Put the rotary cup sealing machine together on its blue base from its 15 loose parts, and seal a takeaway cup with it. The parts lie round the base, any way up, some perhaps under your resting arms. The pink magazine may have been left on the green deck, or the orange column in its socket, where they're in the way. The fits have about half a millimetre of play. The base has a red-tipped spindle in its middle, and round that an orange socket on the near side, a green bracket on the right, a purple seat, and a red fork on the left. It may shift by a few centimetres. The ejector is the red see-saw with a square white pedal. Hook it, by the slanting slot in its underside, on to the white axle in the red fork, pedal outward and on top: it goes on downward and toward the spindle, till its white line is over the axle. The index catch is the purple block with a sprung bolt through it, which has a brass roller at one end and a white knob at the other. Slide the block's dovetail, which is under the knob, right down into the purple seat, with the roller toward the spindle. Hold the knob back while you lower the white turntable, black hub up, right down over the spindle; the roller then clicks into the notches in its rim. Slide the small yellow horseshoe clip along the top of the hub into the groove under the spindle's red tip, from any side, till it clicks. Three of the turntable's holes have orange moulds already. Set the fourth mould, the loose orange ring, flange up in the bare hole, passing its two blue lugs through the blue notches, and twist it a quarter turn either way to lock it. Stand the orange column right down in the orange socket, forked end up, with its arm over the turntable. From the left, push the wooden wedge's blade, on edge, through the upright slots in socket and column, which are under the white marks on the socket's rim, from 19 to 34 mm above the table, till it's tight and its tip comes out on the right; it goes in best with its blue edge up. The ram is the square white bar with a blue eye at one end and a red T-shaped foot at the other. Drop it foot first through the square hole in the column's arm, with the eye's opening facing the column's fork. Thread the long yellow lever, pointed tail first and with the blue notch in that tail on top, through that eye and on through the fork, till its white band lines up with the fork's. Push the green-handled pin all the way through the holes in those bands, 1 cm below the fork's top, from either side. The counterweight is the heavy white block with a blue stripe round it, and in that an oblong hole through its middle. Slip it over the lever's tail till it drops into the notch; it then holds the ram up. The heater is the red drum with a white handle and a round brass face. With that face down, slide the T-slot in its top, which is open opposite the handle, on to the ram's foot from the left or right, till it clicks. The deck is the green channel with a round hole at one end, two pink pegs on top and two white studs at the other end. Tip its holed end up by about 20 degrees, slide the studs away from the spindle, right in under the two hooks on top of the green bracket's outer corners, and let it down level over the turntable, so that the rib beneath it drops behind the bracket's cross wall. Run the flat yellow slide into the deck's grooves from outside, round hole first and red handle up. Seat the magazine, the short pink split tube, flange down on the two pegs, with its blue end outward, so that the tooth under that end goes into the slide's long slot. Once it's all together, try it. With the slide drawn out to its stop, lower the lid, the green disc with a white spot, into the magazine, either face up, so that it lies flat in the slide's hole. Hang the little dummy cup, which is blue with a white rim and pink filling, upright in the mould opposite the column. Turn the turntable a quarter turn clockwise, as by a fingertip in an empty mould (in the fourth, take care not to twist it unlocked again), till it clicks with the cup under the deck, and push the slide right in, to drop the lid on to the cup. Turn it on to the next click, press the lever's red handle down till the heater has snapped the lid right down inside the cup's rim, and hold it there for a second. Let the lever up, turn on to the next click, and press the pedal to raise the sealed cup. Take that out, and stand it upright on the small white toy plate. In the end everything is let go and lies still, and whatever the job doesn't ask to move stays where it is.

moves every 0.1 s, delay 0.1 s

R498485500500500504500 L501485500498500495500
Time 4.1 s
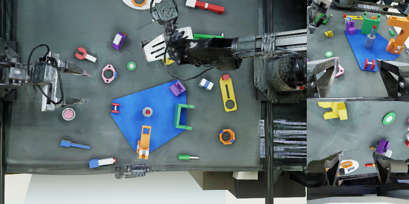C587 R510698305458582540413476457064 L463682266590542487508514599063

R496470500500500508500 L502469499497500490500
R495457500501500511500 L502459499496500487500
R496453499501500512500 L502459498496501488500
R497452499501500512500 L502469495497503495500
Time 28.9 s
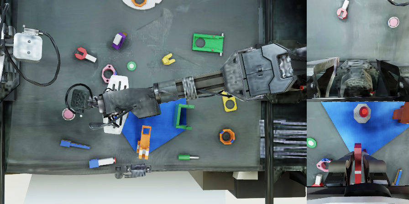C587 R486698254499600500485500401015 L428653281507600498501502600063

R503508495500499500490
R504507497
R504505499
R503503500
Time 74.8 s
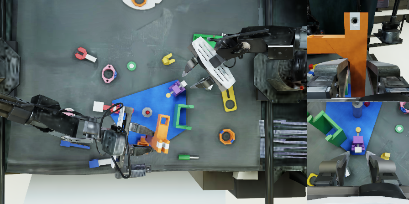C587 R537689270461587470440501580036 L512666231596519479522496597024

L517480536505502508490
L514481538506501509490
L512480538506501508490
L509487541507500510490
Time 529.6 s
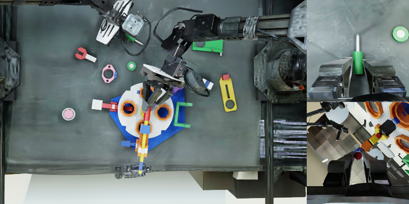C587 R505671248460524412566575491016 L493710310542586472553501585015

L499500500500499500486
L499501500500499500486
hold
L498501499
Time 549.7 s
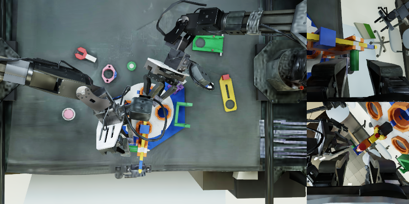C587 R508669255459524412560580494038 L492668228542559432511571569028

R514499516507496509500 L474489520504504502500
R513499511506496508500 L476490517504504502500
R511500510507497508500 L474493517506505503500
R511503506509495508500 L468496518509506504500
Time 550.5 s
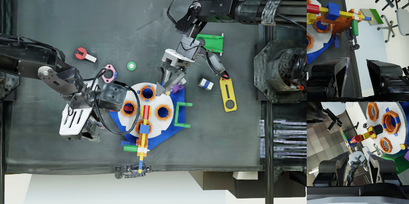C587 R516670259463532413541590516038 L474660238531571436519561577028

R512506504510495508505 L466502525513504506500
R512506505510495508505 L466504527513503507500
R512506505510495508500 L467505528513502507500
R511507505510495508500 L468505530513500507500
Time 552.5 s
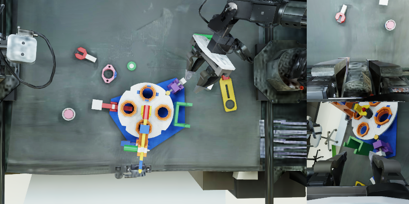C587 R538677265472565429466562571049 L428652279512599497503502600028

R518511509514487510500 L501508502500499504500
R518512510514486509500 L501508502500499504500
R517512510514486509500 L501507502501498504500
R517512511514486508500 L501507502501499504500
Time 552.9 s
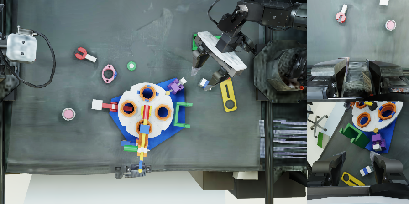C587 R544680268474573436446544572053 L428652280512599497503502600028

R517512511514486508500 L501508501501499504500
R517512511514485508500 L501507501500499504500
R517512511514485508500 L501508501500499504500
R517512511514485508506 L501507501500499504500
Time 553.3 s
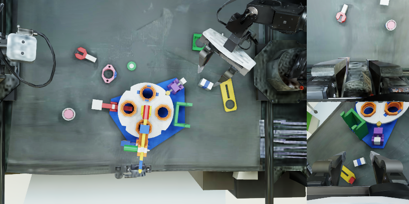C587 R550683271476579444429524566053 L428652280512599497502502600028

R517512512513484507506 L501508501501499504500
R515515512512485506505 L501508502501499504500
R514518511512486505500 L501508501500500504500
R510523508509490503500 L501508501500499504500
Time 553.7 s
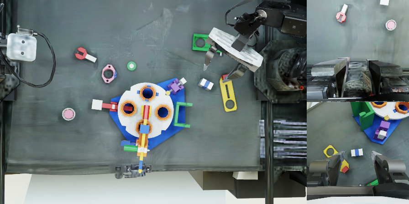C587 R556686275477585454415505552059 L428652280512599497502502600028

R507526505506494501500 L501508501501499504500
R504525503503496500500 L501508501501499504500
R502518501 L501507501500500504500
R500515499 L501507501500500504500
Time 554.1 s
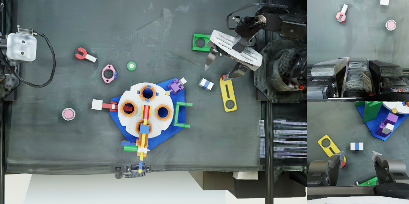C587 R558692276477587457412500548060 L428652280512599497502502600028

R499514498 L501508501501499504500
R500515497 L501508502501499504500
R500514496 L501508501501499504500
R500513496 L502507501500500504500
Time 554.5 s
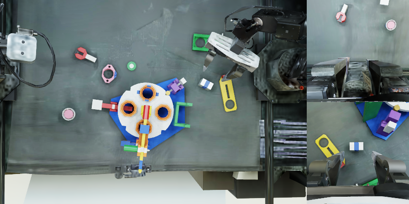C587 R557695276476587457412500548060 L428652280512599497502502600028

R499513496 L501508501500500504500
R500514496 L501508501501499504500
R500511498 L502507501501499504500
R502508498 L502507501501499504500
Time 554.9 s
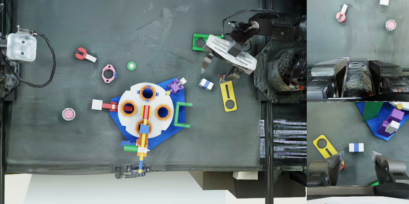C587 R557698275476587457412500548060 L428652280512599497502502600028

R502506499 L501508501500499504500
R502505499 L501507501500499504500
R502505499 L502507501500500504500
R501505499 L501508501501499504500
R502505499 L502508501501499504500
R502505499 L502507501501500504500
R502505500 L501508501500500504500
R502505499 L502507501500499504500
R501505499 L501508501501499504500
R502505499 L502508502501499504500
R502505499 L502507501501500504500
R500511496 L502507501500500504500
R498518493 L501507501500500504500
R497521491 L502507501501500504500
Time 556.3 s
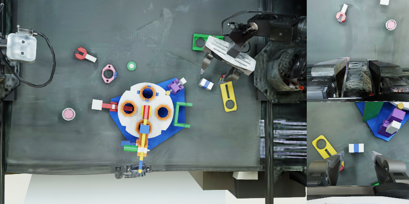C587 R556699274476587457412500548060 L428652280512599497502502600028

R498519492 L501508502501499504500
R499516494 L502507501501499504500
R501512496 L502508501500499504500
R501511496 L502507501500499504500
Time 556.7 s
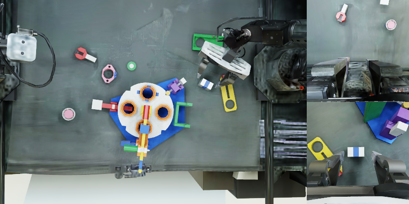C587 R555704272476587457412500548060 L428652280512599497502502600028

R501512496 L502507501500500503500
R501513495 L501507501501499503500
R501513495 L502507502501499504500
R501512495 L502507501501499504500
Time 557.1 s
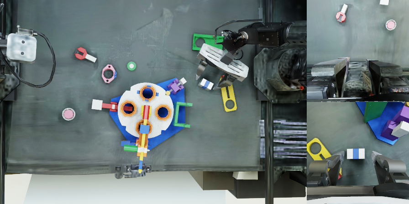C587 R554706271476587457412500548060 L428652280512599497502502600028

R502509497 L501508501501499504500
R502507498 L501508501500500504500
R503506499 L501508501500500504500
R503506499 L502507501500500504500
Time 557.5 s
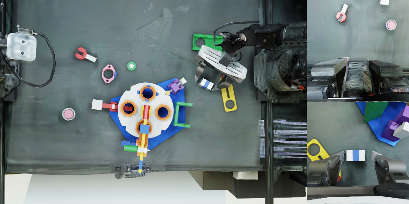C587 R554707270476587457412500548060 L428652280512599497502502600028

R503506499 L502507501501499504500
R503506499 L502508501501499504500
R503506499 L502507501501499504500
R504506499 L502507501501499504500
R504505499 L502507501500499504500
R503505499 L502507501500500503500
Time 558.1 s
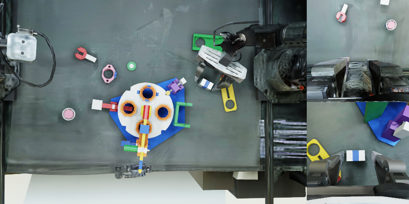C587 R554707270476587457412500548060 L428652280512599497502502600028

R503505499 L501507501500500503500
R503505499 L502507501501500504500
R503505499 L502507501501499504500
R503505499 L501508501501499504500
R502504500 L501507501501500504500
R502503500 L502507501500500504500
R501502500 L501508501500500504500
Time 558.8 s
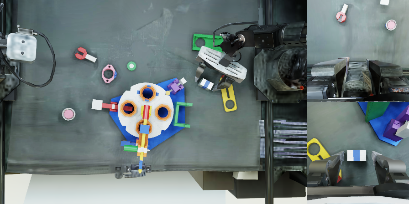C587 R554708270478587457412501547060 L428652280512599497502502600028

L502508501501499504500
R501501500500500500460 L502507501501499504500
R500500500500500501460 L502507501501499504500
R500500500500500500460 L502507501500500504500
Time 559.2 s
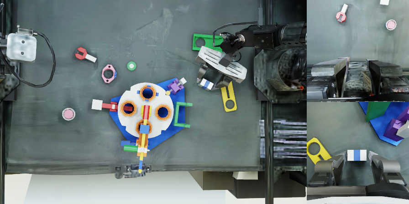C587 R554709270478587457412501547043 L428652280512599497502502600028

R500500501500500500462 L502507501500499504500
R500500501500500500462 L502507501501499504500
R500500501500500500462 L502507501501499504500
L502507501501500503500
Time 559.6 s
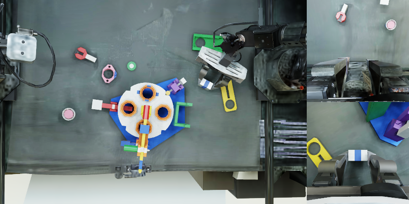C587 R555709270478587457412501547039 L428652280512599497502502600028

L501507501500500503500
L502507501500500503500
L502507501500499504500
L502507501501499504500
L502507501501499504500
L501507501501500504500
L501507501500499504500
L501507501500499504500
L502508501501499504500
L502508501501499504500
L502507501500499504500
L502507501500500503500
R500484500 L502507501500500503500
R500467500 L502507501501499504500
R491453500500500502490 L501508501501499504500
R483448500501499504490 L502507501501499504500
R471449497502497507490 L502507501500500504500
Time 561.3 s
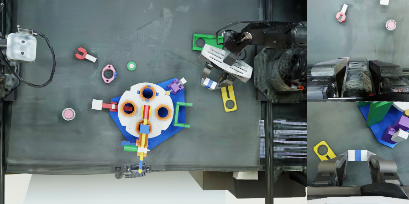C587 R555699269479587456412502547039 L428652280512599497502502600028

R463450493502496508490 L501508501500500504500
R456451487501495510490 L501507501500499504500
R454450484500495511490 L502507501501499504500
R455450481500495511490 L501508501501499504500
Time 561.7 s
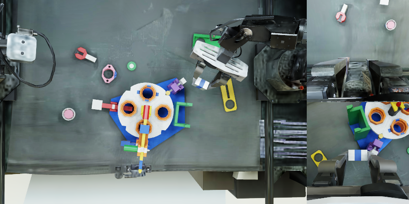C587 R543683267474586456410494543039 L428652280512599497502503600028

R456449478499495511490 L501508501501500504500
R459447475499495511490 L502507501500500504500
R461445473498495511490 L502507501500500504500
R464443471498495511490 L501508501501499504500
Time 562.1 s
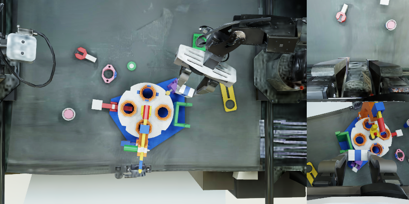C587 R529668260468583454408485537039 L428652280512599497502502600028

R468442469498495511490 L501507501501499504500
R470444465497495510490 L502507501501500504500
R472447463497495509490 L502508501500500504500
R474461461497494505490 L502507501500499504500
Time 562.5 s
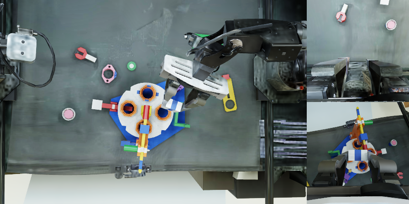C587 R519652250463578450408478532039 L428652280512599497502502600028

R475474461497494502490 L502507501500499503500
R479483466497495501490 L502507501501499504500
R480489465497496499490 L502508501501499504500
R481494463497497498490 L502507501501500504500
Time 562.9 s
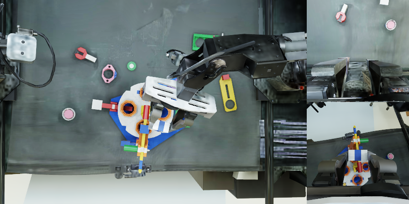C587 R510648238468578446406480526039 L428652280512599497502502600028

R481497461498496497490 L501507501500500504500
R483500460498495497490 L502507501500499503500
R484500459498495497490 L502507501501499503500
R486501460498496497490 L502507501501499504500
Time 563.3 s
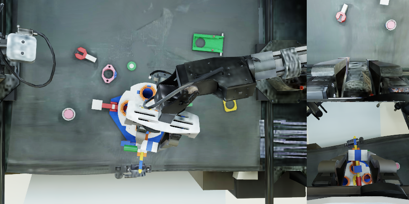C587 R504653226478579443403488521039 L428652280512599497502502600028

R488502459498496497490 L501507501500500504500
R490502458498496497490 L501508501500500504500
R492503458498496497490 L501508501501499504500
R494504460498497498490 L502507501501499504500
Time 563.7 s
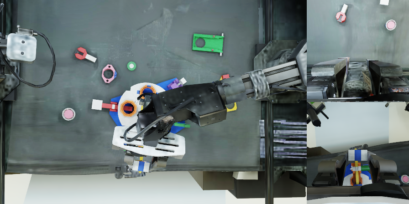C587 R501658214486581443402495517039 L428652280512599497502502600028

R495504464499497498490 L502507501500499504500
R496501468499497499490 L501508501500500504500
R497496475 L501507501500500504500
R498495483498499502490 L502507501501499504500
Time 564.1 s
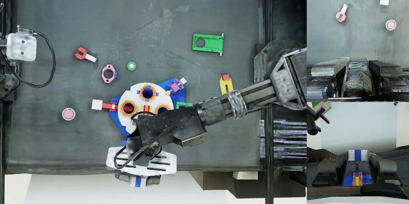C587 R500666204493582443401501513039 L428652280512599497502503600028

R498495487497500502490 L502507501501499504500
R497494490497500503490 L501508501501499504500
R498493491497500503490 L501507501500499504500
R500493491498500503490 L502507501500499504500
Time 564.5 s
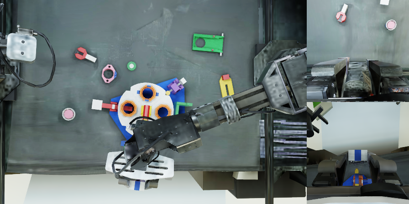C587 R499669202495582443401503513039 L428652280512599497502502600028

R501494491498500503490 L501508501500500504500
R502495491498499502490 L502507501501500504500
R502495491498499502490 L502507501501499504500
R501493492498500502490 L502507501501499504500
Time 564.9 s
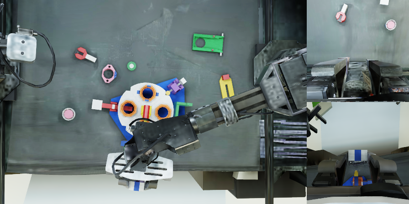C587 R499672201495582443401503513039 L428652280512599497502502600028

R501490493498500503490 L501507501500500504500
R501487493498500503490 L502507501500500503500
R501486494498499503490 L502507501501499503500
R501486494497499502490 L502507501501499504500
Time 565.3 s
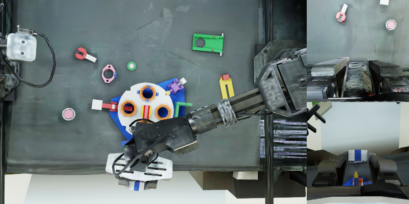C587 R499673200495582443401503513039 L428652280512599497502502600028

R501485494497500502490 L501507501501500504500
R501485495498500503490 L501508501500500504500
R500484495498500503490 L502507501500499504500
R500484495498500503490 L501508501501499504500
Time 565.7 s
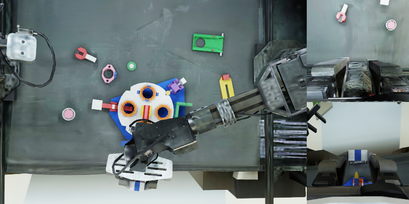C587 R499674200495582443401503513039 L428652280512599497502502600028

R501484495498500503490 L501508501501499504500
R501484495498500503490 L502507501500500504500
R500484495498500503490 L502507501500500504500
R500484495498500503490 L501508501501499504500
R501484495498500503490 L502507501501499504500
R500483495498500503490 L502507501501500504500
R500484495498500503490 L502507501500500504500
R501484495498500503490 L501507501500499504500
R500484495498500503490 L501507501501499504500
R501482497498500503490 L502507501501499504500
R501481498497500504490 L502507501500500504500
R501480500497500504490 L502507501500500504500
R502477501497500504490 L502507501501499503500
R501473502497501505490 L502507501501499503500
R500473504497501506490 L502507501501500504500
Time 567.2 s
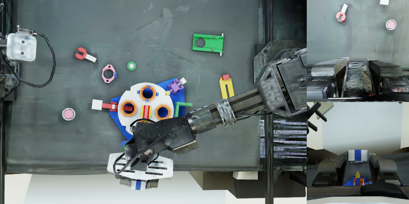C587 R501675200496582443401504512039 L428652280512599497502502600028

R499472504497501506490 L502507501500500504500
R499473504497501506490 L502507501500499504500
R500474501497501505490 L502507501500499504500
R499475500497501505490 L502507501501499504500
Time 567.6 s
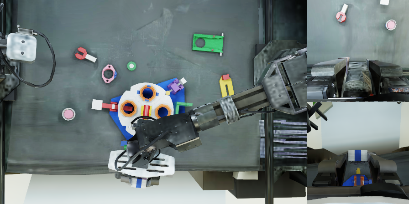C587 R501674202495582443401502512039 L428652280512599497502502600028

R499476499497501504490 L502507501501499504500
R498476499497501504490 L501507501500500504500
R498476499497501505490 L501507501500500503500
R499476498497500505490 L502507501501499504500
R499477499497500504490 L502507501501499504500
R499477499497501504490 L502507501501500504500
R498476499497501504490 L501507501500500504500
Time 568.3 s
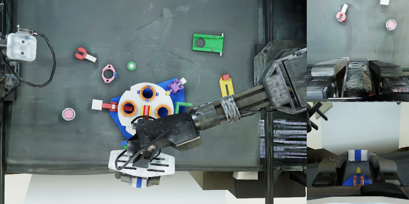C587 R501673202495582443401502512039 L428652280512599497502502600028

R498476499497501505490 L502507501500499503500
R499476498497501505490 L502507501501499503500
R499476498497501505490 L502507501501499504500
R499476498497501505490 L502507501500500504500
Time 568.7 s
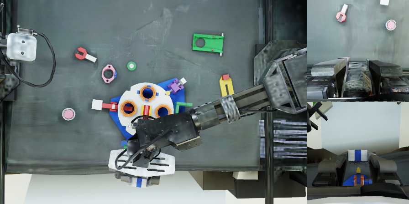C587 R501673202495582443401502512039 L428652280512599497502502600028

R499476498497500504490 L502507501500500504500
R499476498497500504490 L501507501501499504500
R499476498497500504490 L502507501501499504500
R497476498497501505490 L502507501500500504500
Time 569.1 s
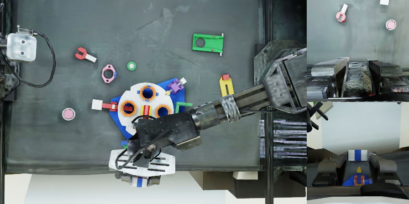C587 R501673202495582443401503512039 L428652280512599497502502600028

R500500500500500500490 L502507501500500504500
L502507501501499504500
R500497500 L502507501501499504500
R499490499 L502507501501499503500
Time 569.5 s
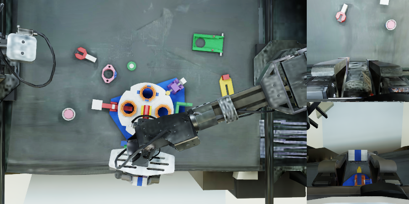C587 R501676203497583444401504512039 L428652280512599497502502600028

R499488499 L502507501500499503500
R499488499 L502507501500499504500
R499488499 L502507501500500504500
R499487499498500503490 L501508501501499504500
R499486499498500503490 L502507501501499504500
R498487499 L502507501501500504500
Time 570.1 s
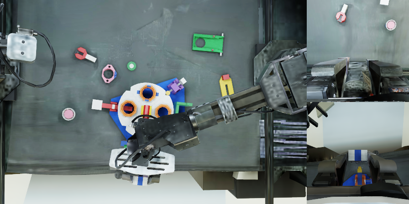C587 R502677203497583444401504511039 L428652280512599497502502600028

R498485498498501502490 L501507501500500504500
R498485498498501502490 L501507501500500504500
R498475497498501502490 L501507501501499504500
R498462496498501503490 L502507501501499504500
R498454496498501504490 L502507501501500504500
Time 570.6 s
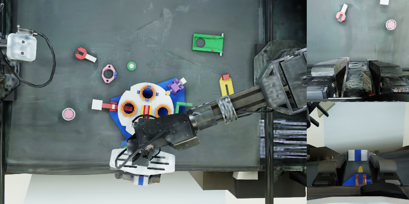C587 R502675203499583444401506511039 L428652280512599497502502600028

R499450496498501504490 L502507501500500504500
R504448501497501505490 L502507501500499504500
R510448505497500505490 L502507501500499503500
R517450515497501506490 L502507501501499504500
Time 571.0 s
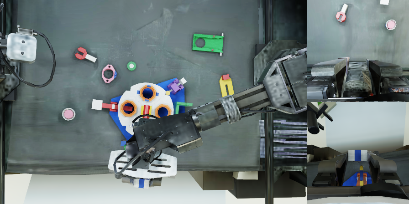C587 R503666203499583444401506511039 L428652280512599497502503600028

R523456523497501505490 L502507501501499504500
R526462528498502504490 L502507501501500504500
R528465529498501504490 L501507501500500503500
R520471519498501504490 L502507501500499503500
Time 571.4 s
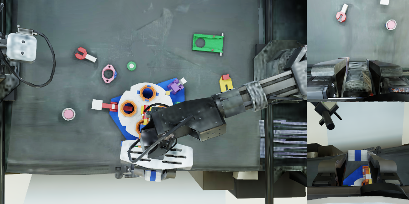C587 R510659211498583444401505512039 L428652280512599497502502600028

R521473519497500504490 L502507501501499504500
R523474519497500503490 L502507501501499504500
R519475517498501503490 L501508501500500504500
R516478516498501503490 L501507501500500504500
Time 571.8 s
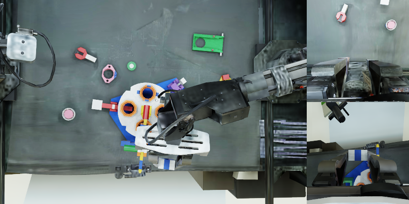C587 R518654219498583444401505512039 L428652280512599497502502600028

R516481513498500503490 L502507501501499504500
R515482512498500503490 L502508501501499504500
R511483508498501503490 L502508501501500504500
R508488506498501503490 L501507501500500504500
